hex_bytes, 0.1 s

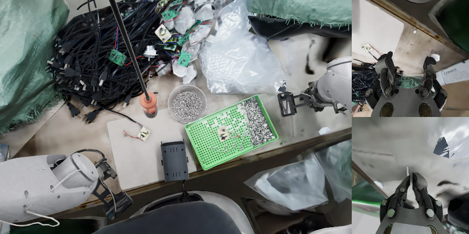R 412 1043 225, 0 100 0, -16 0 99, 5. L -217 956 -14, 1 100 0, -75 0 -66, 75. Camera 1054, 0 99 16, 100 0 0

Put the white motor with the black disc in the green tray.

7F77EE8058057FA7F6FFF7A18978087FE807781676
